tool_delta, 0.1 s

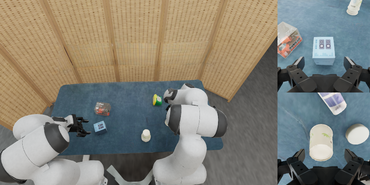R 259 1098 515, -22 94 -26, 73 -2 -68, 85. L -367 1056 427, 66 71 26, 37 0 -93, 85. Camera 1185, 0 82 57, 100 0 0

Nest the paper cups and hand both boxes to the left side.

R505492516502499500501 L500500500500500500501
